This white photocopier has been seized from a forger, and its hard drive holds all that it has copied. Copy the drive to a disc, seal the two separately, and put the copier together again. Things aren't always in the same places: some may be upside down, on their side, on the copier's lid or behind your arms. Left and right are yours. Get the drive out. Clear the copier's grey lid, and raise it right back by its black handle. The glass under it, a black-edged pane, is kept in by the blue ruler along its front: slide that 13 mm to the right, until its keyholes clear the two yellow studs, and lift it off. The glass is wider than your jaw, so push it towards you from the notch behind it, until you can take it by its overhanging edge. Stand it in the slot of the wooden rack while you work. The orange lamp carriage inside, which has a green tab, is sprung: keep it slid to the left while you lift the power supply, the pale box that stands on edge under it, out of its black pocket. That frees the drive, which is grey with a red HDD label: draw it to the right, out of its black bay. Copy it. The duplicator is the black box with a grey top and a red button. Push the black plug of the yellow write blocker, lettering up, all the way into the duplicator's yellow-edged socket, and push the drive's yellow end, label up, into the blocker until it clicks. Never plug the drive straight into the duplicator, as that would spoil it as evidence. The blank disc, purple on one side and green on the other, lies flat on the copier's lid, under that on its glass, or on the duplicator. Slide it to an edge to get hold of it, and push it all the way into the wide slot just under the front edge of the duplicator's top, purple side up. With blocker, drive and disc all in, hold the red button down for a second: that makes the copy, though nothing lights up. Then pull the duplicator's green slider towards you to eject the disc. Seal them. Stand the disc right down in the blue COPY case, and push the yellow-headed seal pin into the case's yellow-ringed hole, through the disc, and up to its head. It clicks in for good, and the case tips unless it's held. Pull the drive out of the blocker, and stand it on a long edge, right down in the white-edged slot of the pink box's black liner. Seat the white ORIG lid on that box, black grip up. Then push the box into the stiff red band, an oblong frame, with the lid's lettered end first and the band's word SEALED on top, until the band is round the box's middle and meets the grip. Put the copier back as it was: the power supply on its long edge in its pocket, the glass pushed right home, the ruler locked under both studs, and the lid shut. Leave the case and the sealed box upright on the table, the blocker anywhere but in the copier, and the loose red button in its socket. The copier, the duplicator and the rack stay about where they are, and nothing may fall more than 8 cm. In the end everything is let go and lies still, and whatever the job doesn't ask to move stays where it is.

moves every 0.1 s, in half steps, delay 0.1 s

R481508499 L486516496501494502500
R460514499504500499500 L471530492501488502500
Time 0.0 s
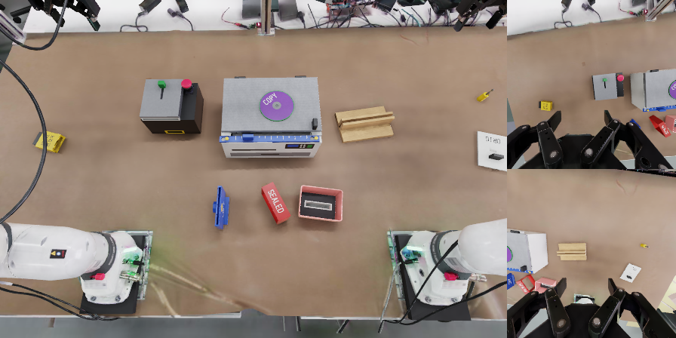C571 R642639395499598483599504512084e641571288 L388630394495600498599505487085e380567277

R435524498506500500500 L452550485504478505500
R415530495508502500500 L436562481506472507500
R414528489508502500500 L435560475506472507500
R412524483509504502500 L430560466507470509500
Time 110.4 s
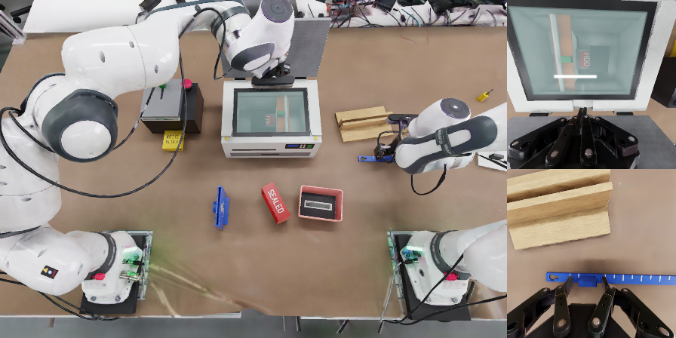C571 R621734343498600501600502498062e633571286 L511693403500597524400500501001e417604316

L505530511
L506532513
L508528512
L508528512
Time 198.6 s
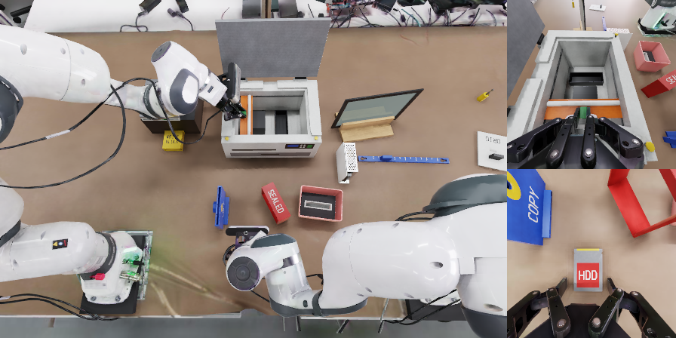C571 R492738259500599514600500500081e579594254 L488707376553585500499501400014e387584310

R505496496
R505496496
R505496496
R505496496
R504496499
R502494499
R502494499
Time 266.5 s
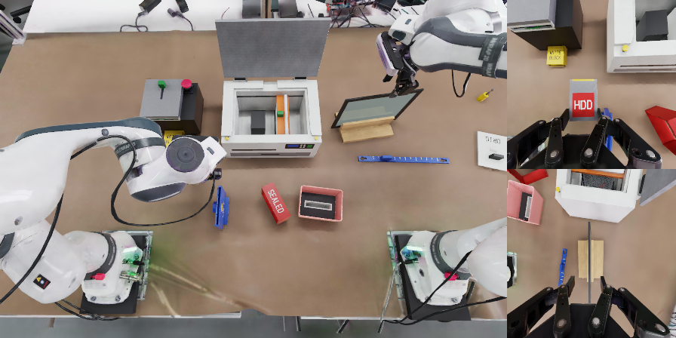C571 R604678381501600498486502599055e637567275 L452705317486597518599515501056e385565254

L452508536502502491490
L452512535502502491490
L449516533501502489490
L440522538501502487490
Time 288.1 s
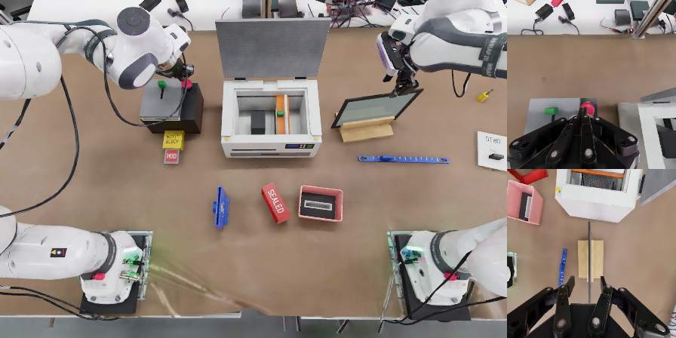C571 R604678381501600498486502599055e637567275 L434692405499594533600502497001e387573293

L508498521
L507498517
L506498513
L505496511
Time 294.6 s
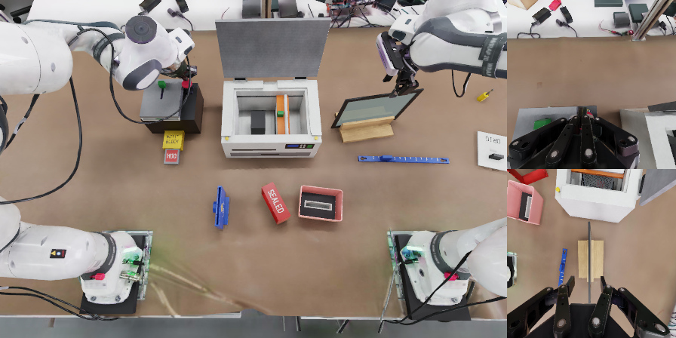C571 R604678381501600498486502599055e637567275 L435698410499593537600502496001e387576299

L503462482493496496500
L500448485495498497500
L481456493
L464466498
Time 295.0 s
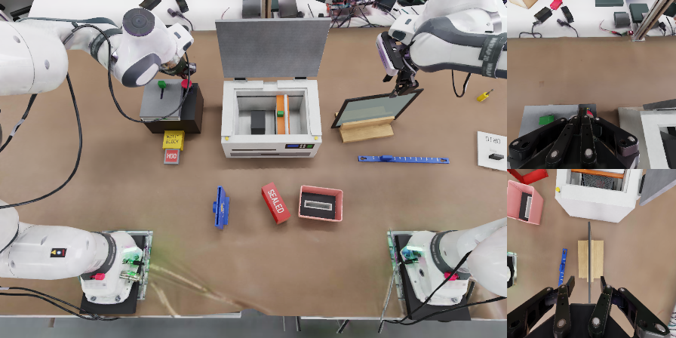C571 R604678381501600498486502599055e637567275 L435694409499594535600502497001e387575297

L439482505497498497500
L421494508496498495500
L438502501495498495500
L440504500496498495500
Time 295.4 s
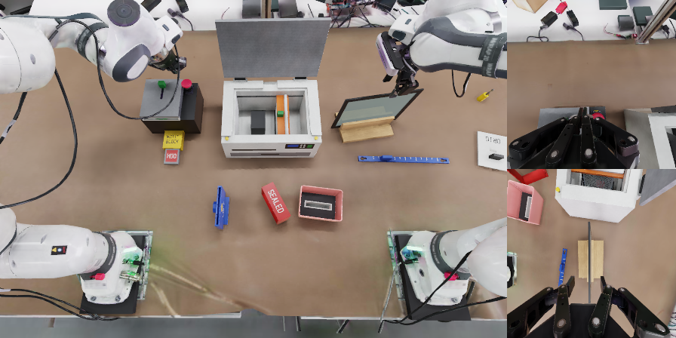C571 R604678381501600498486502599055e637567275 L426691412498594534600503497001e385574295

L444502499498498494500
L462500496498498494500
L464506498500498494500
L466510499500498494500
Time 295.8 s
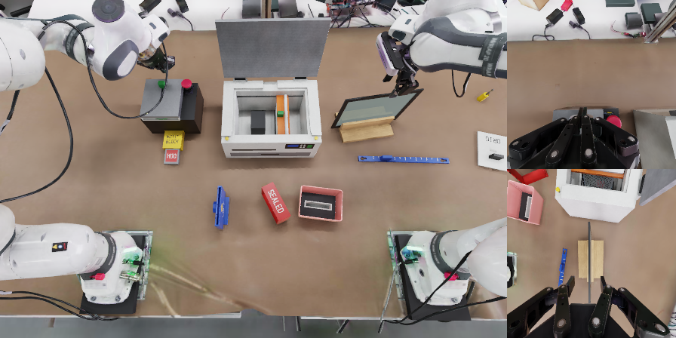C571 R604678381501600498486502599055e637567275 L417691414497594533600504497001e383574295

L476510496500500494500
L486520496500500494500
L495526495502498493500
L501530496502498491500
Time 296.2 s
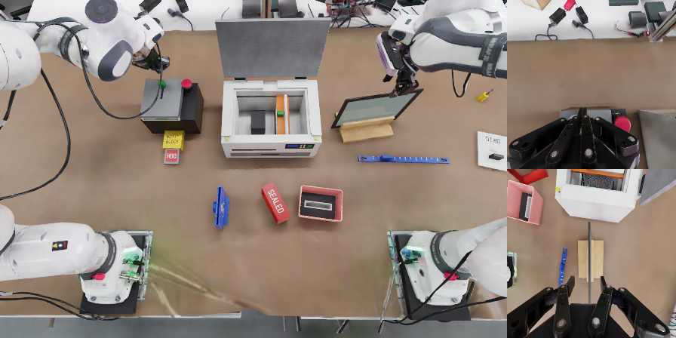C571 R604678381501600498486502599055e637567275 L413693414497594533600504497001e382574296

L501532498500498494500
L504530499500498494500
L504530501
L505528503
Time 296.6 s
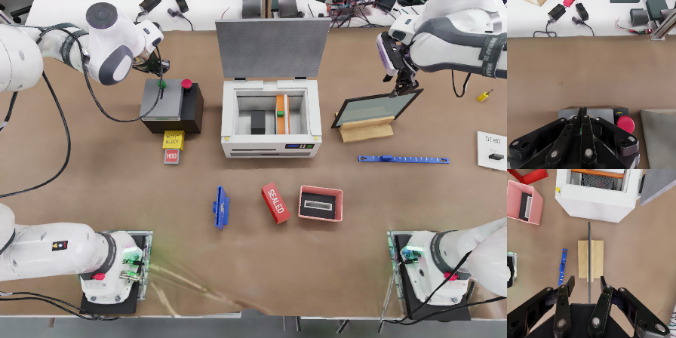C571 R604678381501600498486502599055e637567275 L412696413498595532600503497001e381574297

L505528503
L505522503
L504516501
L506510500
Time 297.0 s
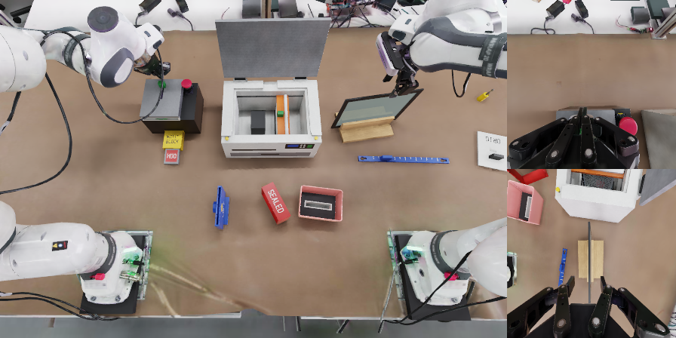C571 R604678381501600498486502599055e637567275 L412699413499595532600502497001e381575299

L506508500
L506506500
L504506501
L504508501
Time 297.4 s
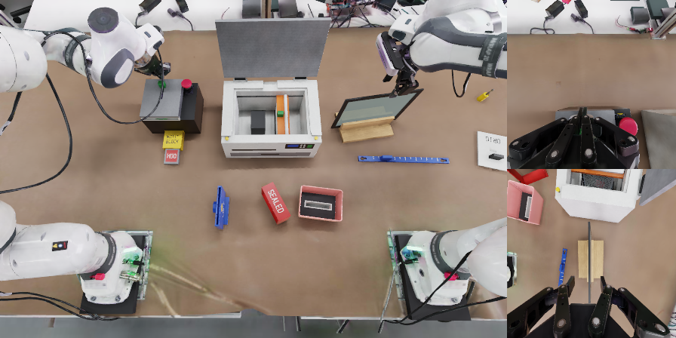C571 R604678381501600498486502599055e637567275 L412699413499595533600502497001e381575299

L504506499
L502504499
hold
hold
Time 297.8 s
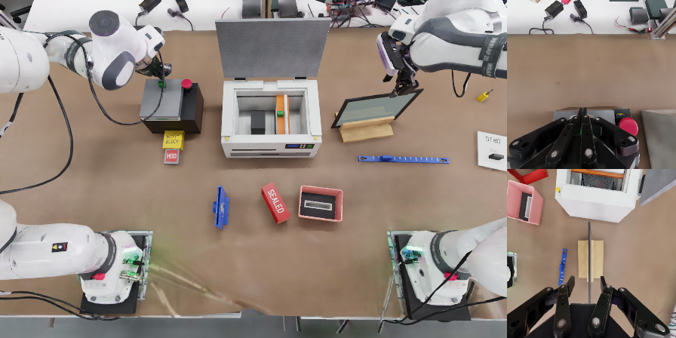C571 R604678381501600498486502599055e637567275 L413700413500594533600501497001e382576299

L500498485
L499498467
L500498450
L497494438
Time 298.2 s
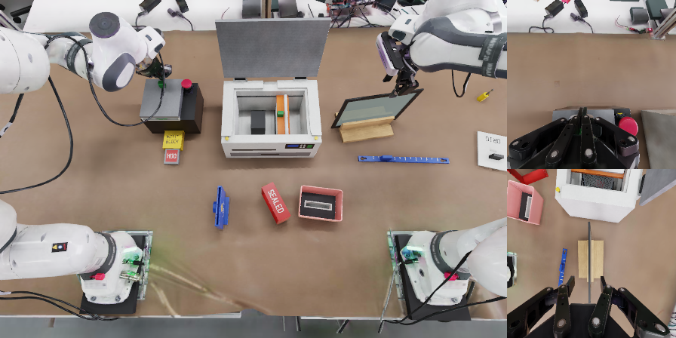C571 R604678381501600498486502599055e637567275 L413701412500594533600500498001e382575299

L495486445
L493484446
L493484448
L495486454
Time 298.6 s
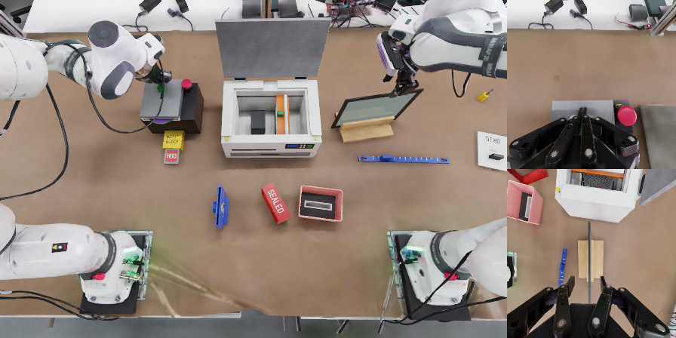C571 R604678381501600498486502599055e637567275 L413702407501594533600500497001e382574296

L496486457
L496486466
L496488466
L496488466
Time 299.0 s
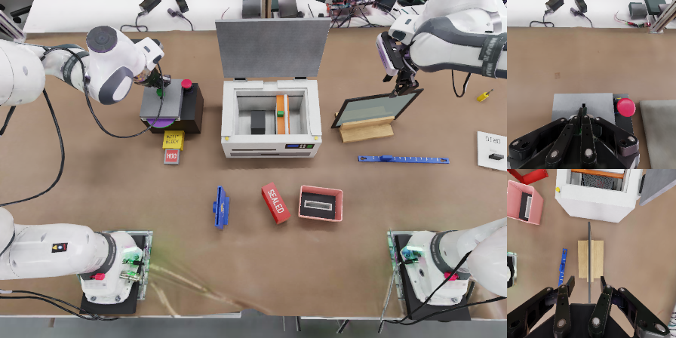C571 R604678381501600498486502599055e637567275 L413701403500594534600501497001e382572293

L498488465
L499488467
L498488471
L500488477
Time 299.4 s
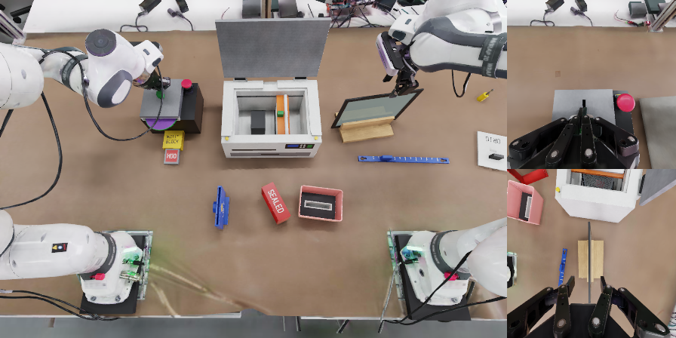C571 R604678381501600498486502599055e637567275 L413701401500594534600501497001e382572291

L498490480
L498490480
L498490480
L498492480
L498494480
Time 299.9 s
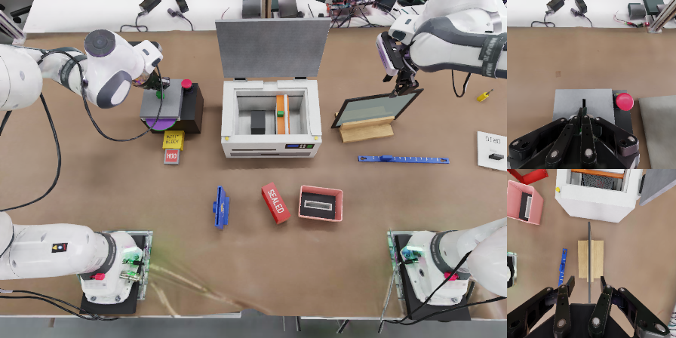C571 R604678381501600498486502599055e637567275 L413700400500594534600501497001e382571290

L499500482
L498502484
L498506484
L498508486
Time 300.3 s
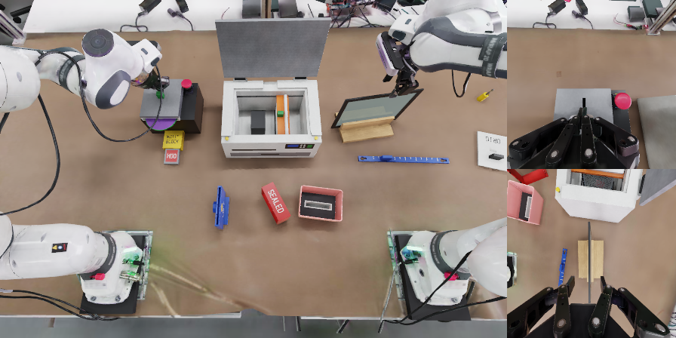C571 R604678381501600498486502599055e637567275 L413699400500594535600500498001e383570288

L496510487
L496510487
R500500500500516500500 L498496492
R500500500500532500500 L497484497498500501500
R500500500500532500500 L498484499
R502500499500534500500 L497478503
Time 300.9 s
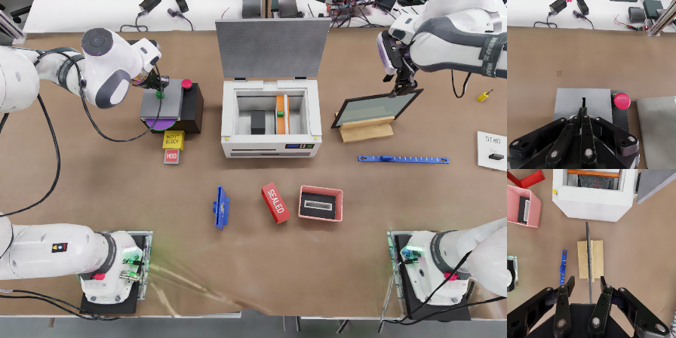C571 R604678381500600498492502600055e637567275 L413698399501594535600499500001e383570287

R502500499499536498500 L496474507
R502498501499536498500 L495474512
R502498499499530498500 L495474518
R502498499499530498500 L493474525504506501500
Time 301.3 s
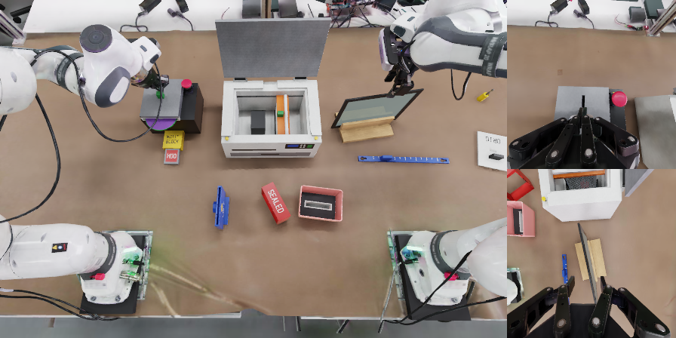C571 R604678381500600498507502600055e637567275 L414695398500594533600500501001e383569285

R502498499499534498500 L494474529504506501500
R500498500499540498500 L492472529504506501500
R500498500501546498500 L494476529504506499500
R500498500501552498500 L495480526
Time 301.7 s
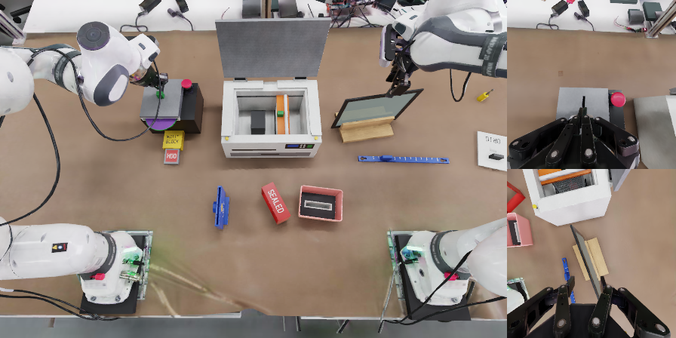C571 R604678381500600498523502597055e637567275 L414693398500594534600500501001e383569283

R500498500501556498500 L495484526
R502496501499558498500 L494486524
R502496501499560498500 L494488524
R502496501499560498500 L494488524
